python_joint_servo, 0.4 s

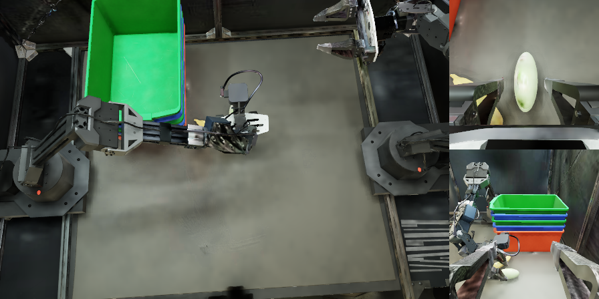R joints -80 -25 46 82 76 72, 213 -219 319, 1 98 -19, 100 -1 -1, 65. L joints 0 41 -13 42 71 -108, 140 -30 36, 61 4 -79, 5 -100 -1, 53. Camera -285 9 1061, 31 -1 -95, -6 -100 -1
right.servo_j([-1.395, -0.443, 0.796, 1.434, 1.329, 1.265])
right.gripper.move(0.065)
left.servo_j([0.001, 0.721, -0.235, 0.727, 1.238, -1.877])
left.gripper.move(0.053)

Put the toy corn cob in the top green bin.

left.servo_j([0.009, 0.750, -0.240, 0.732, 1.221, -1.893])
